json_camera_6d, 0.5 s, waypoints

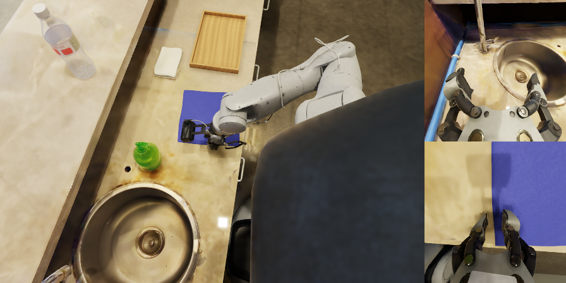R -7 4 897, -28 35 90, 8 -92 38, 31. L -159 472 576, -92 -15 37, 28 -90 33, 121. Camera 844, 0 -38 -92
{"right": {"position": [-0.007, 0.004, 0.897], "rotation": [-0.958, -0.179, -0.225, 0.083, -0.921, 0.382], "gripper": 0.031}, "left": {"position": [-0.159, 0.472, 0.576], "rotation": [-0.280, -0.408, -0.869, 0.282, -0.900, 0.332], "gripper": 0.121}}

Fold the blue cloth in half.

{"right": {"position": [-0.007, 0.003, 0.898], "rotation": [-0.957, -0.180, -0.226, 0.084, -0.922, 0.379], "gripper": 0.000}, "left": {"position": [-0.159, 0.472, 0.576], "rotation": [-0.280, -0.408, -0.869, 0.282, -0.900, 0.332], "gripper": 0.121}}
